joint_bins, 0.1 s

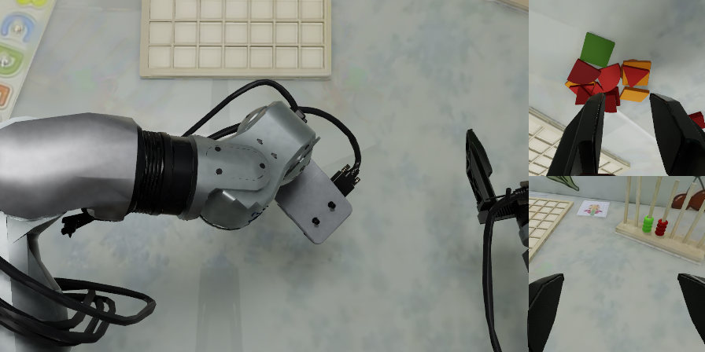R joints 5 -16 -24 -34 17 34 30, 275 -232 110, 93 19 -32, 20 -98 -1, 82. L joints -105 28 -102 -10 -19 46 -60, 241 15 55, 2 7 -100, -72 69 4, 32. Camera 151 5 686, 13 1 -99, 3 -100 0

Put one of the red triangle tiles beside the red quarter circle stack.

128 128 128 128 128 128 128 255 130 129 131 125 124 137 131 95
